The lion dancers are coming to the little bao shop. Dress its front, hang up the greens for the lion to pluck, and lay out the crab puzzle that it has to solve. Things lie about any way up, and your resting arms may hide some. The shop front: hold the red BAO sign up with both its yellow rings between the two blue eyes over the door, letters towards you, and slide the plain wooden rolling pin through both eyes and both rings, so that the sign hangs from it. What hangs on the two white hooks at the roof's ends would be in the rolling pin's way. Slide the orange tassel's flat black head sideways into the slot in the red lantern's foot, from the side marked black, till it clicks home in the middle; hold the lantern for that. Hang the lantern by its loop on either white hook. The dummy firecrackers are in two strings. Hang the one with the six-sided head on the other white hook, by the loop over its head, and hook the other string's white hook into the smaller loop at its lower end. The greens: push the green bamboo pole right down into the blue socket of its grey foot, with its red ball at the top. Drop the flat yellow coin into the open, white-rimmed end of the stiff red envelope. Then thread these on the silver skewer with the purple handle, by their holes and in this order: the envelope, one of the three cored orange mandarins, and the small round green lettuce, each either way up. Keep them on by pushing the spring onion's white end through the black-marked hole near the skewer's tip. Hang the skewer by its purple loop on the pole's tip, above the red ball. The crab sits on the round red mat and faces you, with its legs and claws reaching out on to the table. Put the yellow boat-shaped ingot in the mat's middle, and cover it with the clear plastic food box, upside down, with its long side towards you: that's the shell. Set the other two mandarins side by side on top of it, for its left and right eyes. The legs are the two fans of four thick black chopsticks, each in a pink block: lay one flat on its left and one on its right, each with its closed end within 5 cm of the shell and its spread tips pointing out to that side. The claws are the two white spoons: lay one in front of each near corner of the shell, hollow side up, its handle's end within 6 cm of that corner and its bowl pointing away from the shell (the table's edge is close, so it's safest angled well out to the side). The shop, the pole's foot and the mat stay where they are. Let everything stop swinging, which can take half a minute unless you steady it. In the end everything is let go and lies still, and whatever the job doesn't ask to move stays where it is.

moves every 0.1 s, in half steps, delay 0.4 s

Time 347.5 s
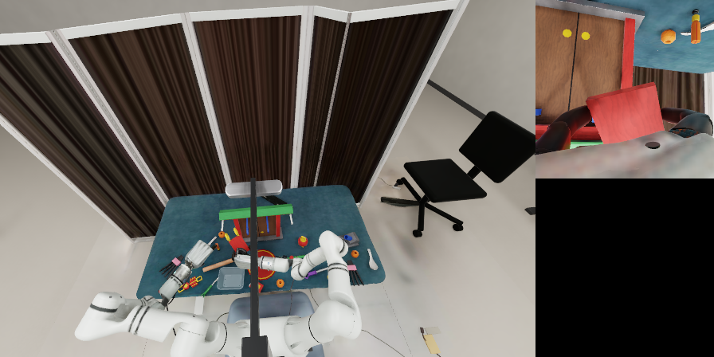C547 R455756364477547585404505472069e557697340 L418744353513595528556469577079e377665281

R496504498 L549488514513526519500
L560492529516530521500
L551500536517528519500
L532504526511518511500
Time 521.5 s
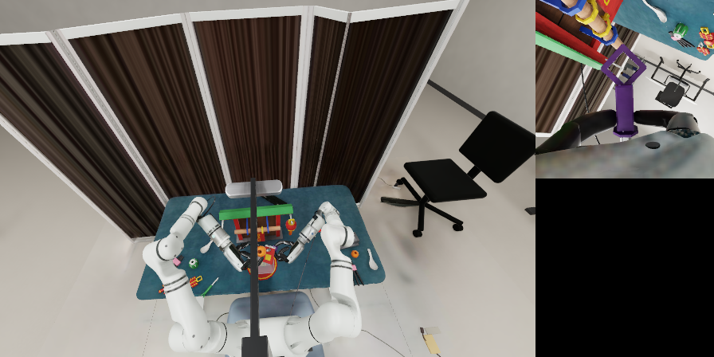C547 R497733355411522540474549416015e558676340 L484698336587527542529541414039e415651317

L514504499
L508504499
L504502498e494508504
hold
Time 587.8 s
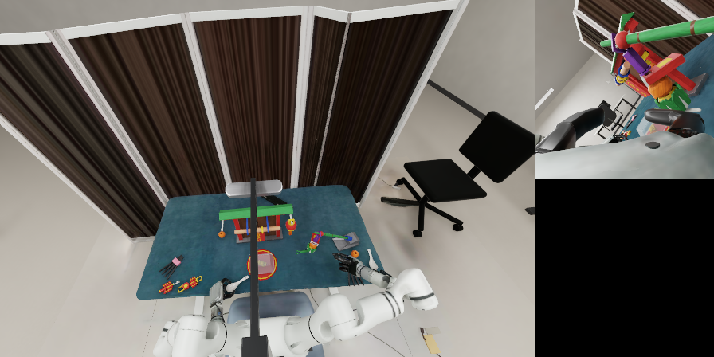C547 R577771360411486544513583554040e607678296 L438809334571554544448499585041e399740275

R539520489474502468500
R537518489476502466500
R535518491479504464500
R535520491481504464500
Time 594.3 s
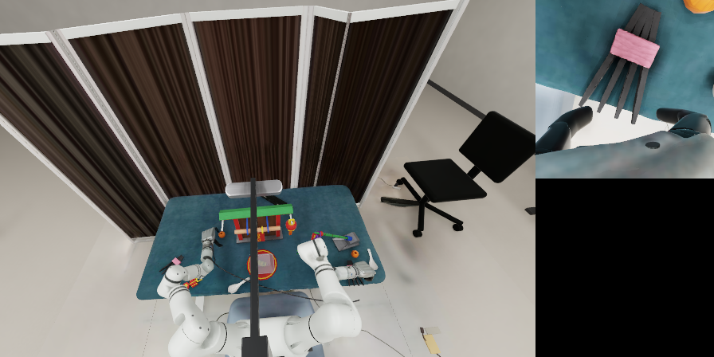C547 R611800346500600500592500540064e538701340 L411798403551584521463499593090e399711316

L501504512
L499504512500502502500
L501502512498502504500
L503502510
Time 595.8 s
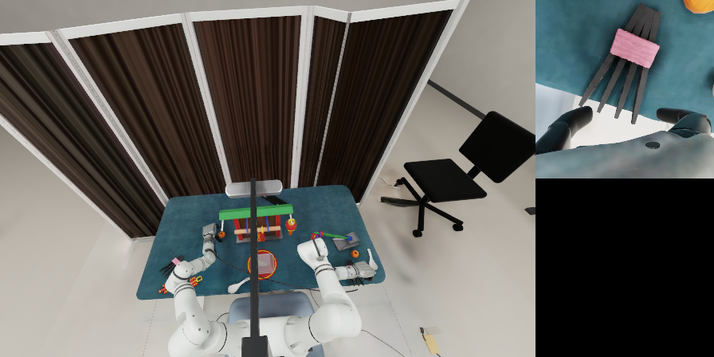C547 R611800346500600499592500540064e538701340 L410799409546587518463500593090e405712320

R489512541
R494518526
R497524512
R498524504
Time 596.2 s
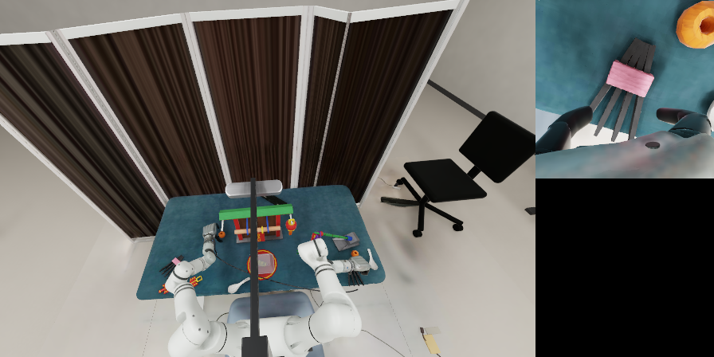C547 R608803357500600499591500540064e539702339 L410799409546587518463500593090e405712320

R500518504
R500514504
R500514500
R500516498
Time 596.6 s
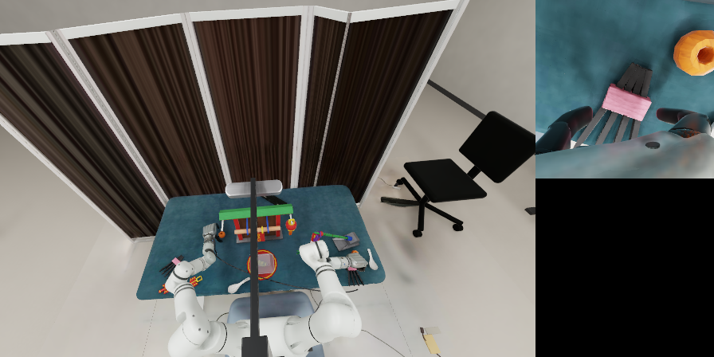C547 R607806360500600500592500540064e540704339 L410799409546587518463500593090e405712320

R500516498
R500514500
R500508500
hold
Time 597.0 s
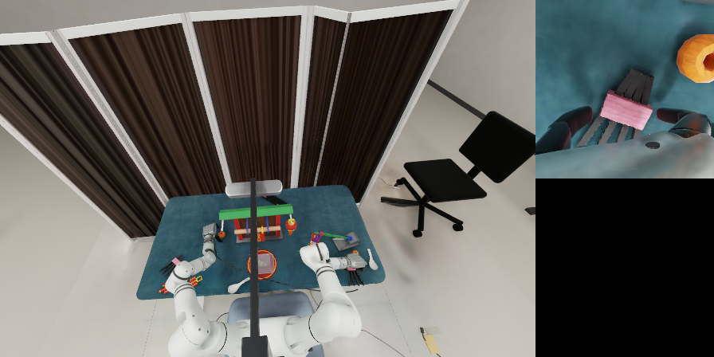C547 R607809361500600500592500540064e541707338 L410799409546587518463500593090e405712320

hold
hold
R500500498500500500460
R500500498500500498460
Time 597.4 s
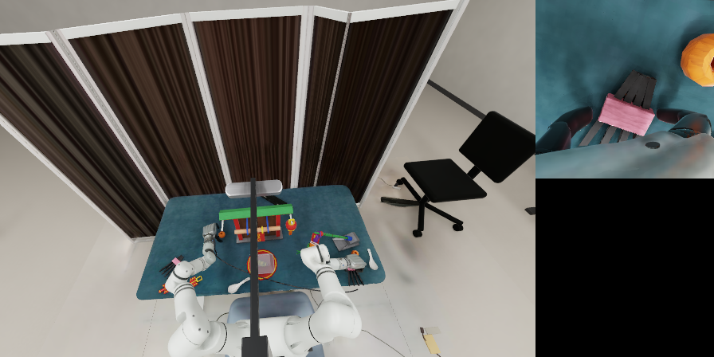C547 R607811361500600500592500540064e542709337 L410799409546587518463500593090e405712320

R500500500500500498460
R500500502500500500460
R500500500500500500460
R500486500
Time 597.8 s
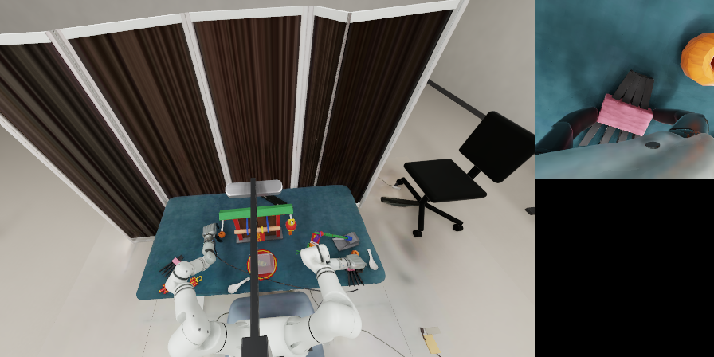C547 R607811361500600501592500540055e542709337 L410799409546587518463500593090e405712320

R500472500
R502450504
R502438502
R502456502
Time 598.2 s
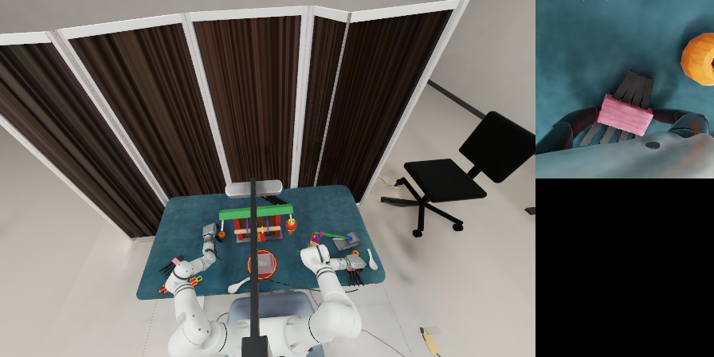C547 R607811361500600500592500540055e542709338 L410799409546587518463500593090e405712320

R502484502
hold
hold
hold
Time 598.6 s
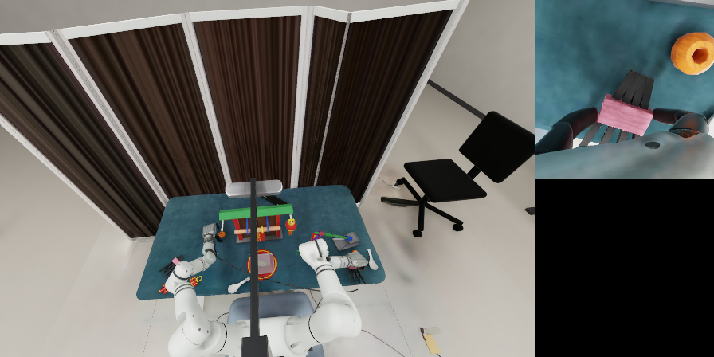C547 R607802361500600501592500540055e540701340 L410799409546587518463500593090e405712320

R476466476502502502490
R452436450504504506490
R461450455505508516490
R484478473510512527490
R495492484514516533490
R501494484512516533490
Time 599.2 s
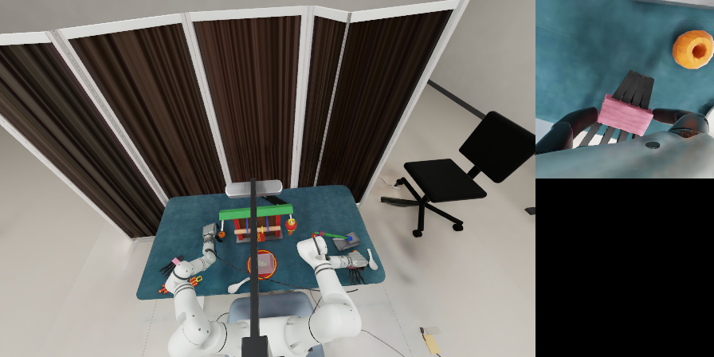C547 R604797358499600503592500538055e538696340 L410799409546587518463500593090e405712320

R501498488512518533490
R499498490510520533490
R495498492510520533490
R494498496512522533490
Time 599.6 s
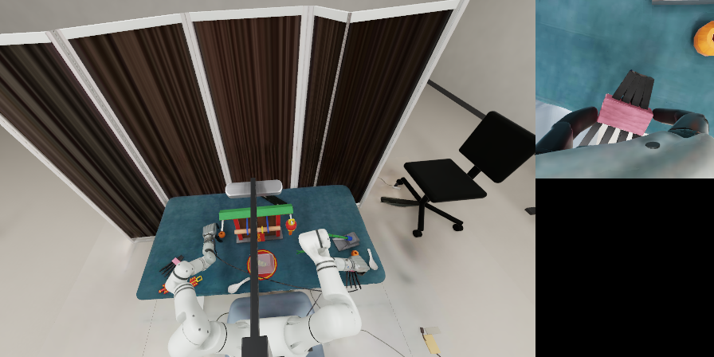C547 R600792353477596514594518530055e542682341 L410799409546587518463500593090e405712320

R494500494510522533490
R492500493510524533490
R490498495508524533490
R490498497508524533490
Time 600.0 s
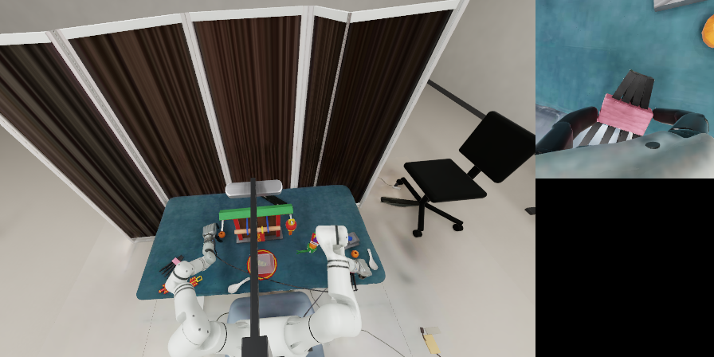C547 R599792352461589524591535520055e555674339 L410799409546587518463500593090e405712320

R488498497508526531490
R486498495506526531490
R482498493504526532490
R483498491504526532490
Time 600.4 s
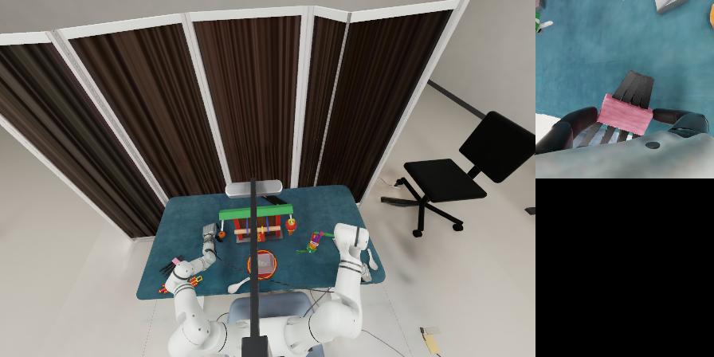C547 R597792350446576536583555508055e569668335 L410799409546587518463500593090e405712320

R481498489502526530490
R479498488500528530490
R477498486500526528490
R481498485498520524490
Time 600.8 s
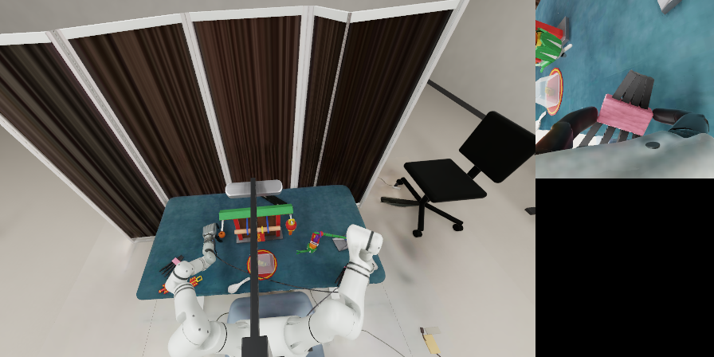C547 R594792348438562549569572496055e577666330 L410799409546587518463500593090e405712320

R483498489499518518490
R486498493499514514490
R489500491497510512490
R490500493497510510490
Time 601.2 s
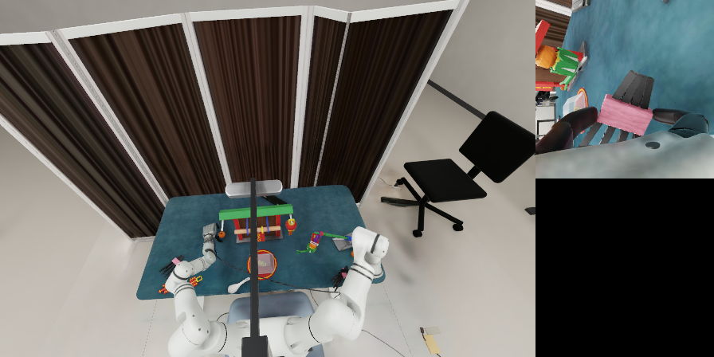C547 R589792346437549560551585485055e581667328 L410799409546587518463500593090e405712320

R489502491499510510490e513504493
R487500491499510512490e515504491
R490498493499508510490
R496500498
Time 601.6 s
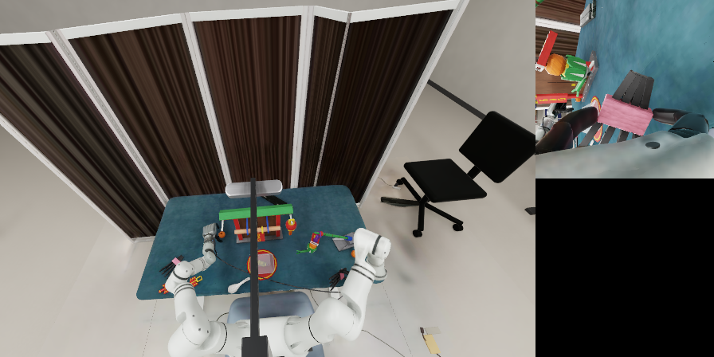C547 R586791344439543566541589480055e582668327 L410799409546587518463500593090e405712320

hold
hold
hold
hold
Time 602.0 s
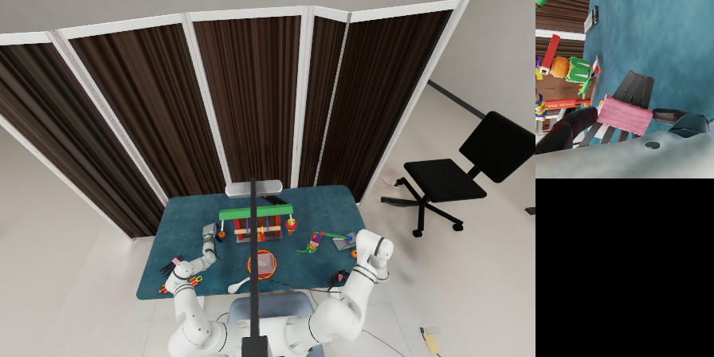C547 R584791343440540569534591477055e584669326 L410799409546587518463500593091e405712320

R485498491497512510490
R469496482492524521490
R460496473492528529490
R460498471492526529490
R460498471490528527490
R456498473488528525490
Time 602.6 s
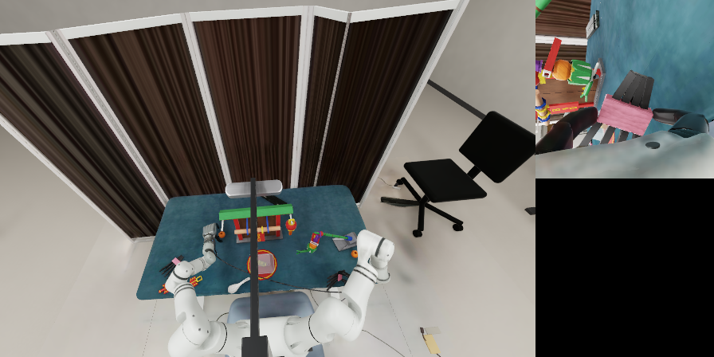C547 R582791342442538572528593474055e585670326 L410799409546587518463500593091e405712320

R452496470488528527490
R452496470488528527490
R452498470486528525490
R450498470486528525490
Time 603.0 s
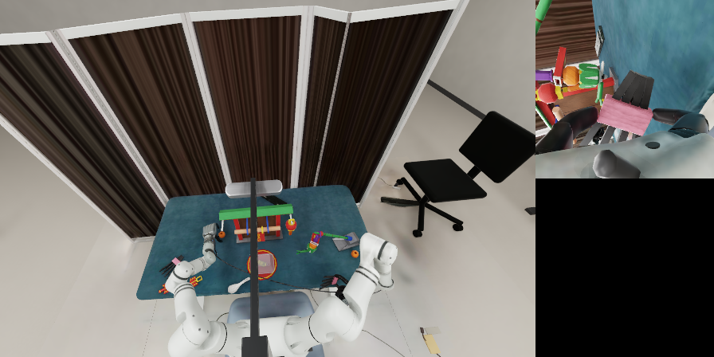C547 R575790337451532581503594465055e588673324 L410799409546587518463500593091e405712320

R448496470484530527490
R450496470484530525490
R448496472484528525490
R450498474482528525490
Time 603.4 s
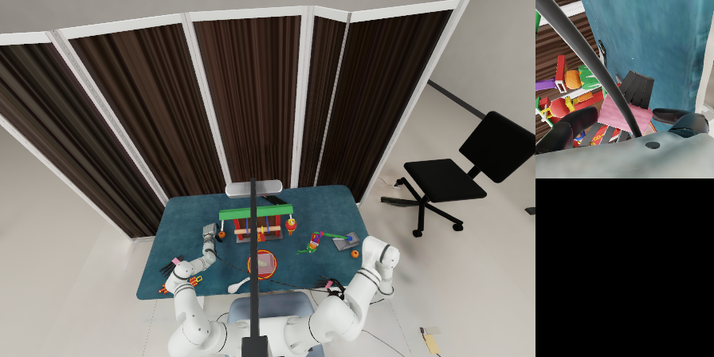C547 R566790331463532587479589459055e591676323 L410799409546587518463500593091e405712320

R450498476482528525490
R450498476482528523490
R449498478480530523490
R449498480480530523490
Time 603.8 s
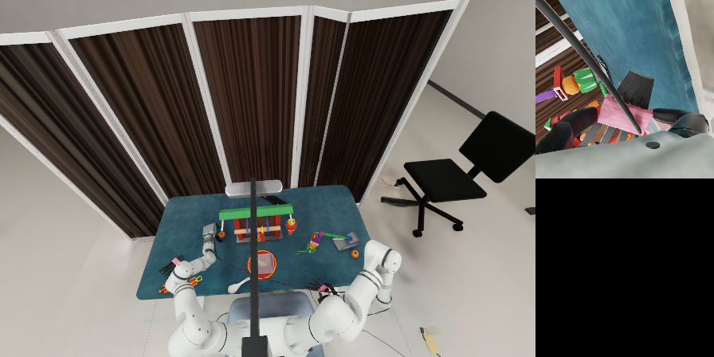C547 R556789326475536590455578456055e593681321 L410799409546587518463500593091e405712320

R451498484480528523490
R453498484480528523490
R455498489480528521490e511530483
R455500491480530521490
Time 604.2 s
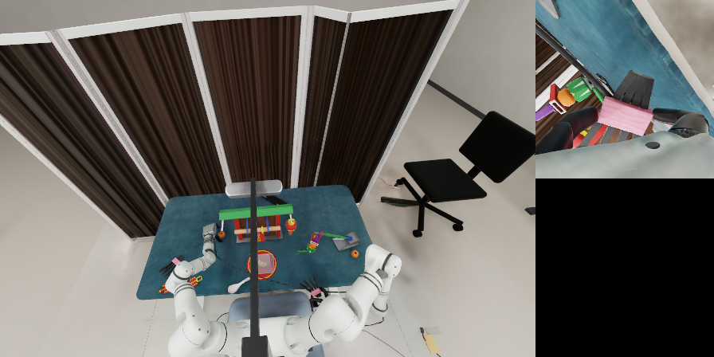C547 R546789322489546588433562459055e595687319 L410799409546587518463500593091e405712320

R456500495480530521490
R458502497478528520490
R458502501480528521490
R460502501480530521490
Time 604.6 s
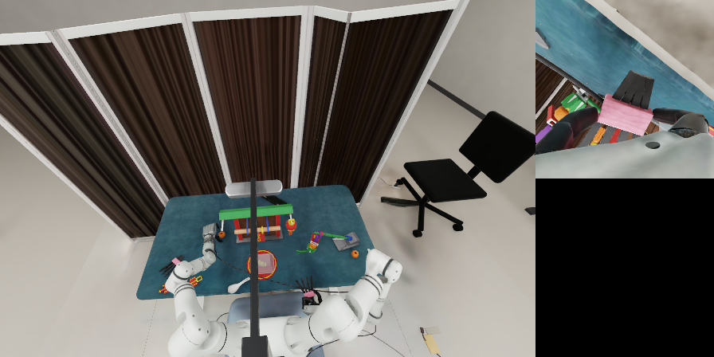C547 R538789320498556583419548466055e597692317 L410799409546587518463500593091e405712320

R462502505478530520490
R463504511480530521490
R465504515481530519490
R467506514481530519490
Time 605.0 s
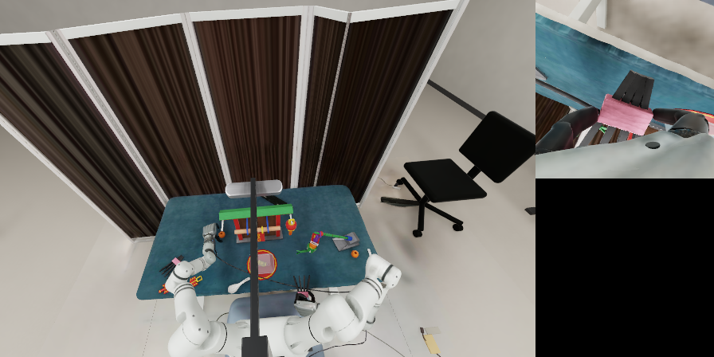C547 R531789320506568573408532479055e597699315 L410799409546587518463500593091e405712320

R470506520481530519490
R472506524481530519490
R474506528483530519490
R474508528481532519490
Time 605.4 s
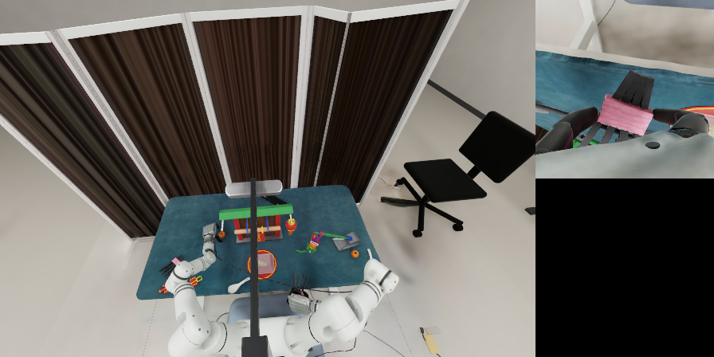C547 R525791322511579561402517496055e597705313 L410799409546587518463500593091e405712320

R477510534481532517490
R477510538483532517490
R479510541483532517490
R481512543483532517490
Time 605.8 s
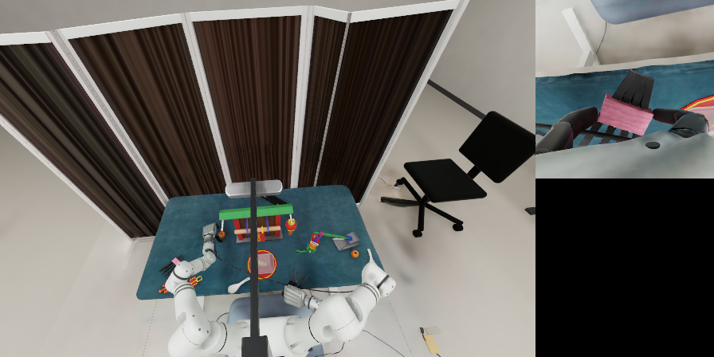C547 R520792327513588546401506516055e596711311 L410799409546587518463500593091e405712320

R482512547485534517490
R484512549485534515490
R486514553485534515490
R486514555485534515490
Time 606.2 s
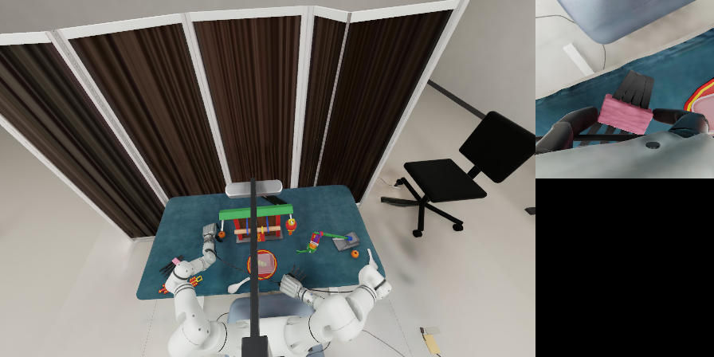C547 R516795336511595529409498541055e593717310 L410799409546587518463500593091e405712320

R486516559485534513490
R485516561485536513490
R485514561487534511490
R488512553491528507490
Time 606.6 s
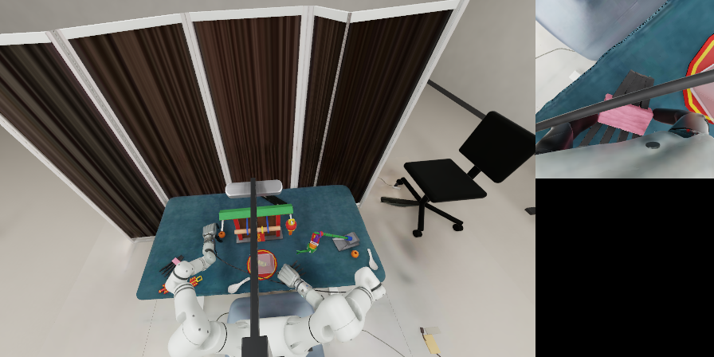C547 R514798345508598518420495560055e590721310 L410799409546587518463500593091e405712320

R491510545494522506490
R492506523496512504490
R493504519498510504490
R494506522496512504490
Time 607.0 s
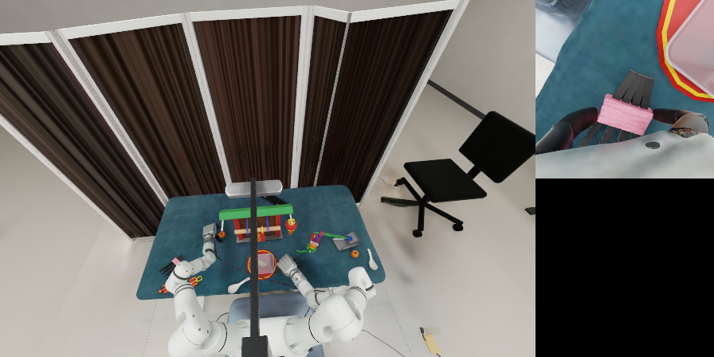C547 R513802357503600507438497578055e584726312 L410799409546587518463500593091e405712320

R494504524496512504490
R495502520498508502490
R495502514498506502490
R495502514498506502490
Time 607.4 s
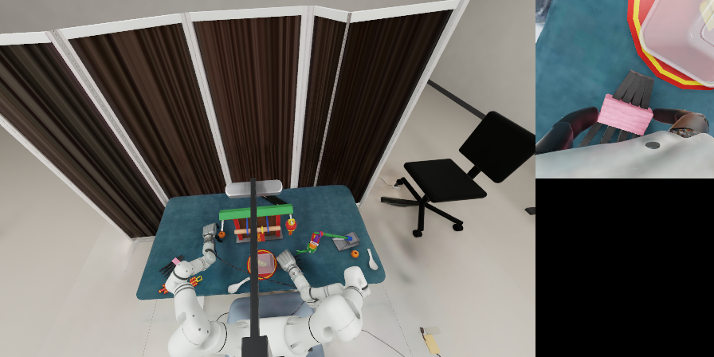C547 R512803363501600503447498584055e580728313 L410799409546587518463500593091e405712320

R495504514498506502490
R495504514498506502490
R495502510498506502490
R496500504
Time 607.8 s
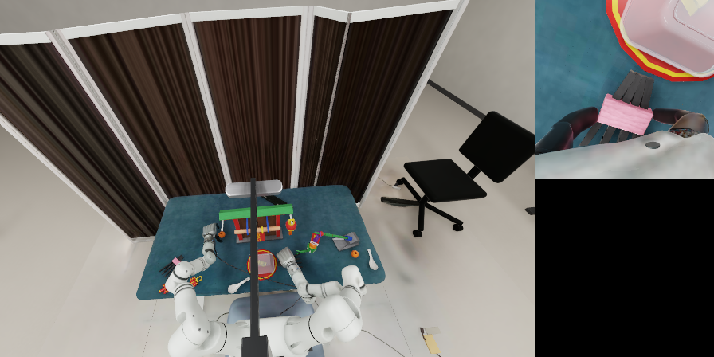C547 R511804367500600501452499588055e578729314 L410799409546587518463500593091e405712320

hold
hold
hold
R496508500
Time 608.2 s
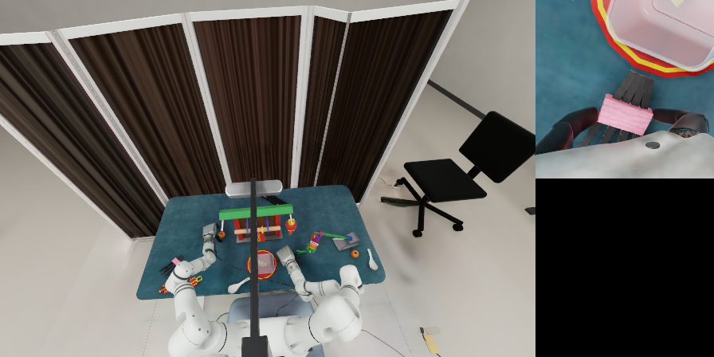C547 R511805369499600500456500590055e576730315 L410799409546587518463500593091e405712320

R496514500
R496516498
R498514498
R498514498
R498514498
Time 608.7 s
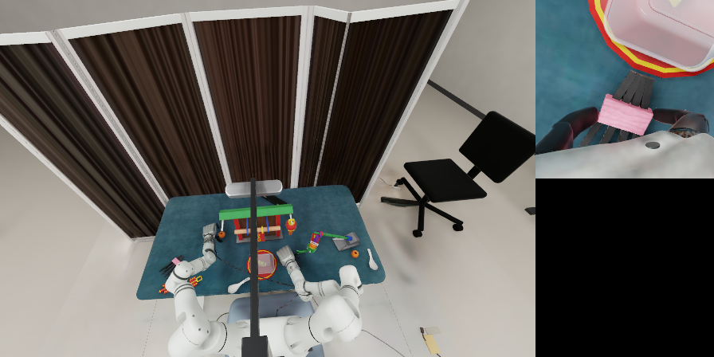C547 R511806369499600500456500590055e576730315 L410799409546587518463500593091e405712320

R498516496502500500490
R498512496
R500506496e494500506
Re497496508
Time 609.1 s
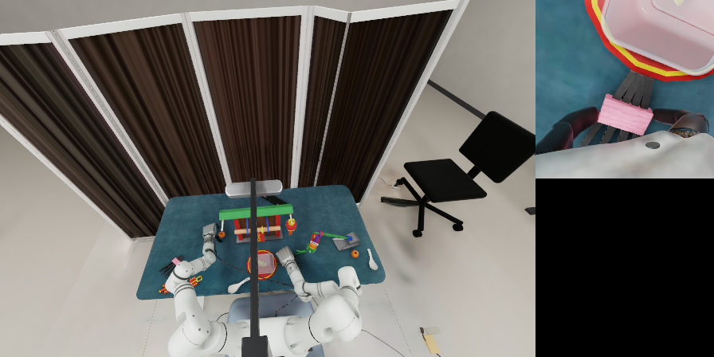C547 R511809369499600500456500590055e574732314 L410799409546587518463500593091e405712320

hold
hold
hold
L502516504500500500483
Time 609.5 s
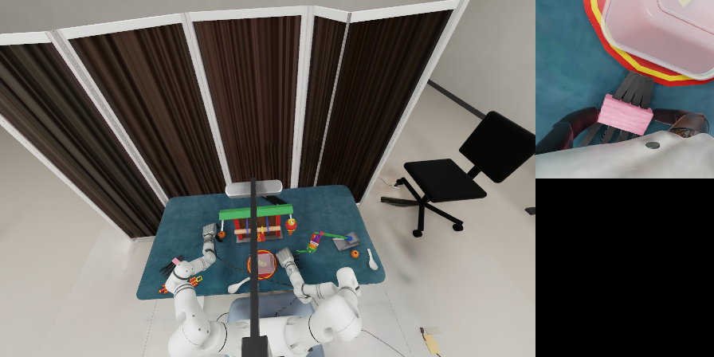C547 R510810369499600500456499590055e573733314 L410799409546587518463500593091e405712320

L503528508500500500483
L510532507500502500491
L512526507
L508516503
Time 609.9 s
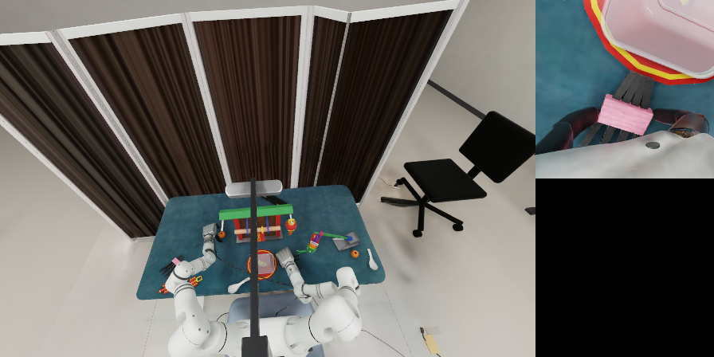C547 R511810369499600501456499590055e573732314 L410800410546587518463500593090e406713320

L508512503
L504510506
L504512504
L506514502
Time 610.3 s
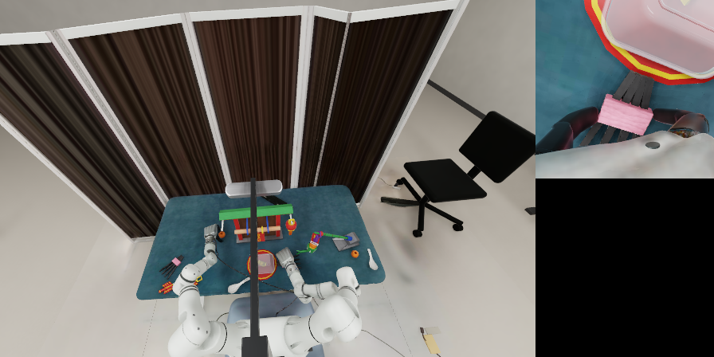C547 R511810369499600501456499590055e573732314 L411805411546587518463500593078e410719319

L506514504
L506514504
L506510500
L504504498
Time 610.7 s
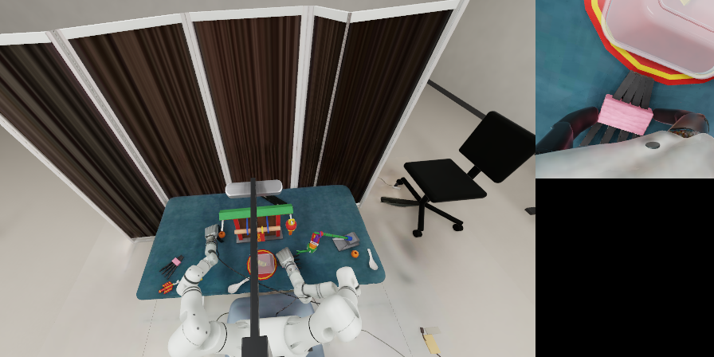C547 R511810369499600501456499590055e573732314 L411807412546587519463500593078e413722318

hold
hold
hold
hold
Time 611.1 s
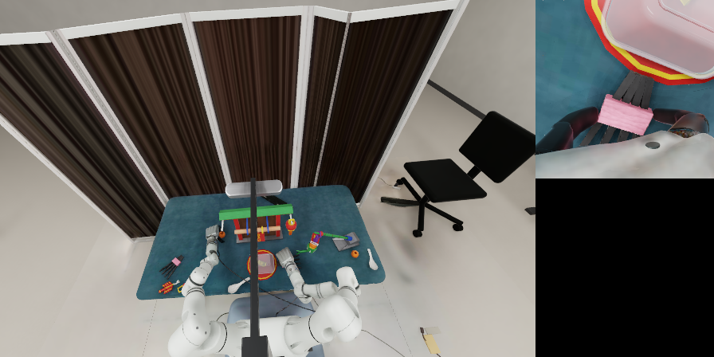C547 R511810369499600501456499590055e573732314 L412809412547587518463500593078e417725318

hold
L500500500500500500460
L500500500500500500460
L500500500500500500460
L500500500500500500466
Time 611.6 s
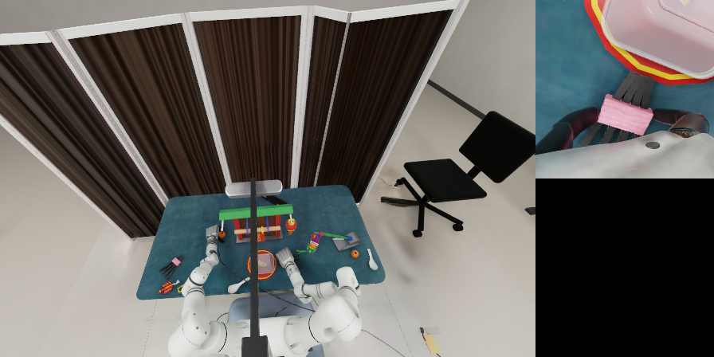C547 R511810369499600501456499590055e573732314 L412809412546587518463500593078e417725318

L500500500500500500466
L500500500500500500466
L500486500
L498474500
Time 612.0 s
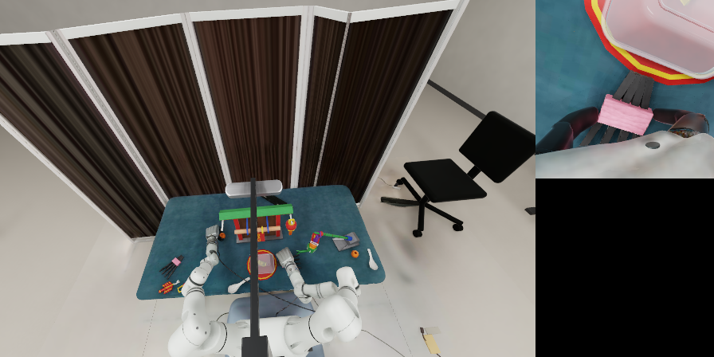C547 R511810369499600501456499590055e573732314 L412809412546587518463500593039e417724318

L490450501
L486436501
L488456503
L488482505
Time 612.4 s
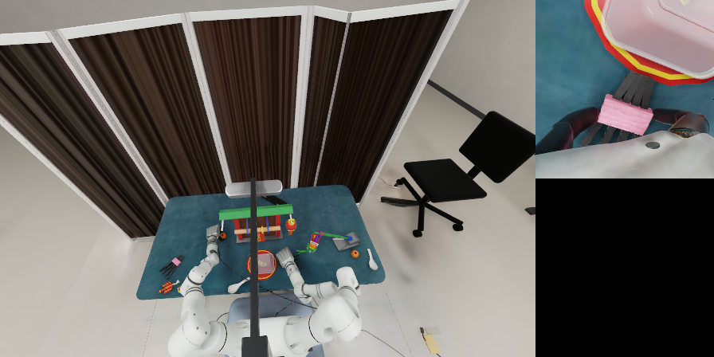C547 R511810369499600501456499590055e573732314 L413808412546587517465500594039e415722319

hold
hold
R500500500500500500521 L520506477498504498490
R500500500500500500521 L541510455496506498490
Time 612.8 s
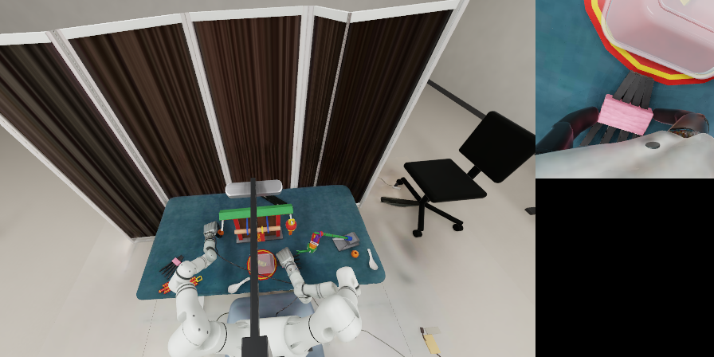C547 R511810369499600501456499590055e573732314 L411799412546587518464500593039e407713320

R500500500500500500516 L546510445496508500490
R500500500500500500505 L540508449496506498490
L540508449496508500490
L544510449496508500490
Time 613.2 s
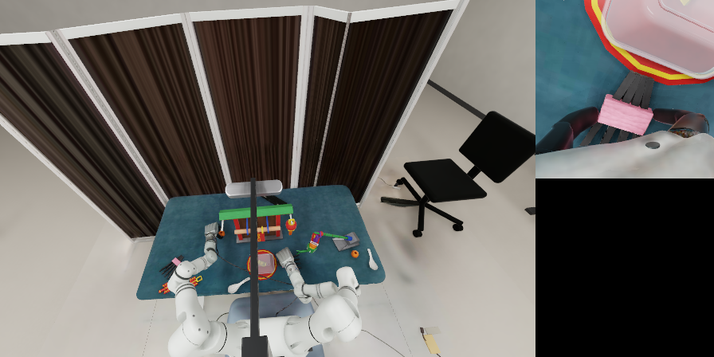C547 R511810369499600501456499590062e573732314 L416801408548587515467502594039e406712320

R494472496 L544508451496508498490
R489442489 L542506451496510498490
R483424489e506474527 L542506449498512500490
R488452493e501480520 L526504468498506500490
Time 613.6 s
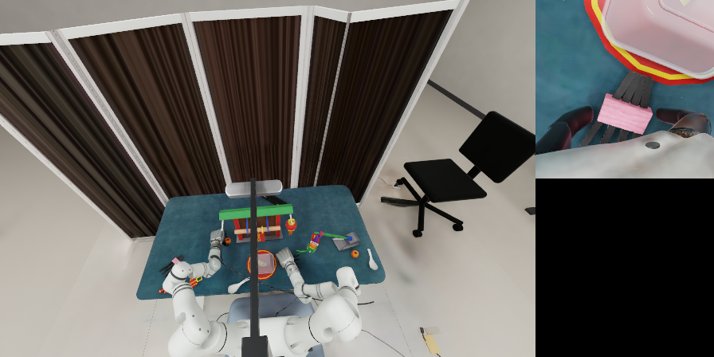C547 R511810369499600501456499590064e574732314 L425802398549586511471505596039e403711319

R499466482 L527502466498508500490
R507470464500502504500 L536498453498512498490
R507466454500502506500 L545498441496516498490
R535482461500502506500 L532490446498518500490
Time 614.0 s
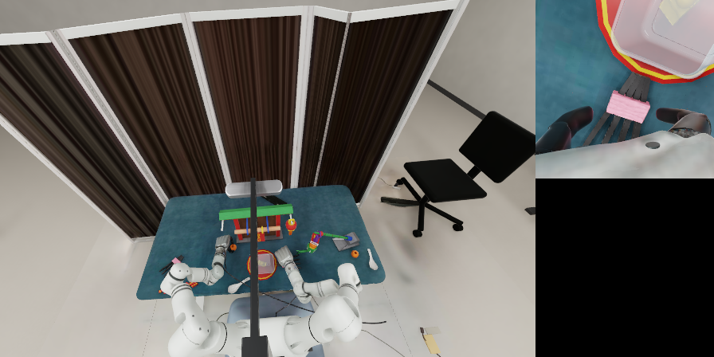C547 R508800367499600500456499590064e575729317 L434803389551586505478507597039e401710318

R559498468501504508500 L528484448498520498490
R576508474502506506500 L524480446500520498490
R552506480 L517486463500514500490
R553506484500506504500 L514484471500514500490
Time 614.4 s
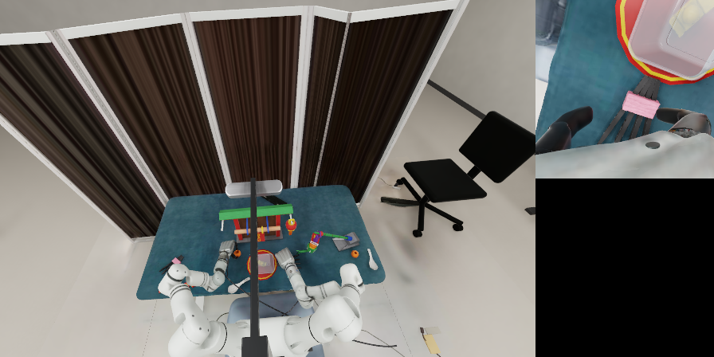C547 R509794360496600501457497590064e578728315 L442803379552585498488510599039e400710317

R560504480499510510500 L514474471502520500490
R578508478497512508500 L519470463502524498490
R553506484500506504500 L510480477502516500490
R553504486500508504500 L517484485502516500490
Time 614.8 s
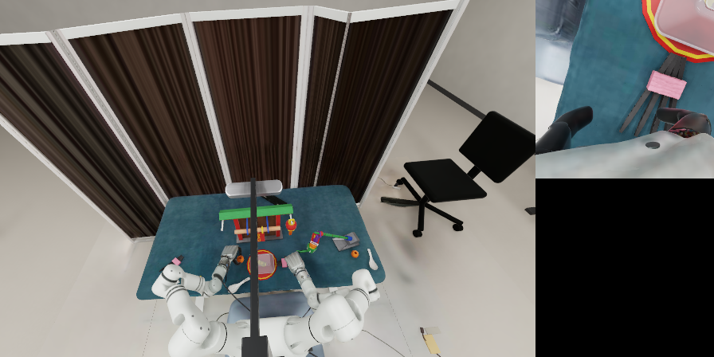C547 R521794355490600502460495591064e588725308 L447800370553585491500511599039e396707316

R561502483499514510500 L531480488504520500490
R580504482499518508500 L541476487506524498490
R557504486500510504500 L527484492504516500490
R555502488500512504500 L532490500506516500490
